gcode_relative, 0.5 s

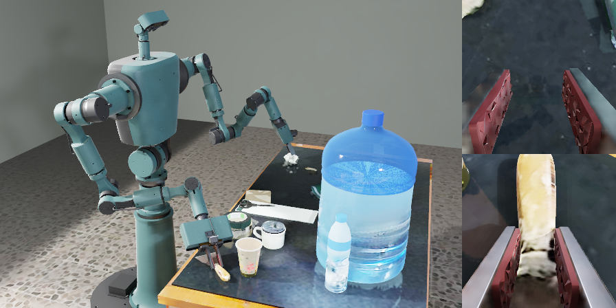R 436 -406 15, 53 -56 -64, -73 -69 0, 17. L 481 335 139, 38 20 -90, 48 -88 1, 27. Camera 948 -1674 871, -32 88 -34, 94 34 0

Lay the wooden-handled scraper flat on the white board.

T1 G91 G1 X-0.4 Y-0.4 Z23.3 A0.0 B0.0 C0.0 S0.0
T2 G91 G1 X0.0 Y0.0 Z0.0 A0.0 B0.0 C0.0 S27.9
